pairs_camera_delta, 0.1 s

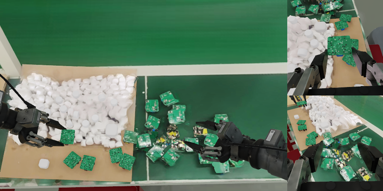R 126 97 969, -74 -19 65, 54 -74 39, 63. L -222 112 1025, 70 35 62, -2 88 -47, 41. Camera 1064, 0 -47 -88

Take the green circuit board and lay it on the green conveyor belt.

R: position x=-22 y=-3 z=+4 rotation rx=-0.9 ry=-1.0 rz=-4.0 grip=-1 | L: position x=+29 y=-7 z=+0 rotation rx=+0.1 ry=+1.0 rz=+1.7 grip=-41
